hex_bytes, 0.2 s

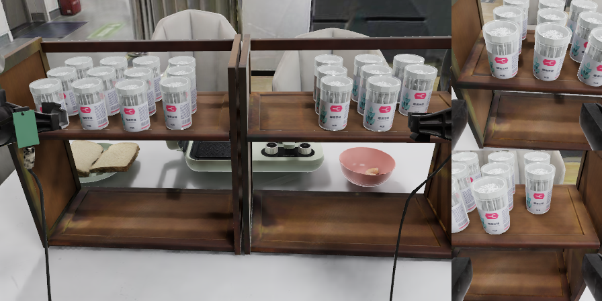R 292 251 498, 3 37 93, 100 1 -4, 83. L -293 251 537, 4 37 93, 100 -1 -4, 83. Camera 604, -2 50 86, 100 3 0

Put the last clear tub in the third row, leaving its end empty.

done
